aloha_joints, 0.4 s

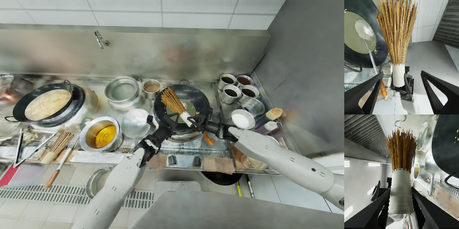R joints -15 -57 50 116 -126 -19 12, 446 -31 341, 35 94 -1, 11 -5 -99, 44. L joints -17 30 -20 -134 104 5 -24, 432 45 368, 79 -59 -18, 5 -22 97, 88. Torso joints -126. Base. Camera 160 61 846, 54 0 -84, 0 -100 0
[-0.301, 0.525, -0.353, -2.342, 1.814, 0.087, -0.426, 0.98, -0.264, -0.987, 0.870, 2.028, -2.191, -0.327, 0.215, 0.49, -0.126, 0.000, 0.000, 0.000]

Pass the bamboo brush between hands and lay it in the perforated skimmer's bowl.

[-0.301, 0.525, -0.353, -2.342, 1.814, 0.087, -0.426, 1.00, -0.264, -0.987, 0.866, 2.028, -2.191, -0.326, 0.218, 0.00, -0.126, 0.000, 0.000, 0.000]
